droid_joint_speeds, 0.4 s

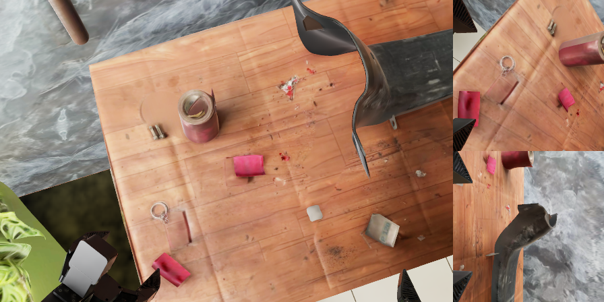R joints 64 -8 -32 -137 -26 -4 31, 271 -332 158, 93 27 -26, 28 -96 1, 103. L joints 24 38 7 -160 51 81 10, 284 153 83, 50 -35 -79, -59 -81 -2, 103. Camera 208 -6 944, 29 0 -96, -1 -100 0

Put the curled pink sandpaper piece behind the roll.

[0.00, 0.00, 0.00, 0.00, 0.00, 0.00, 0.00, 0.00, 0.16, 0.17, -0.05, -0.14, 0.37, 0.04, 0.32, 0.00]
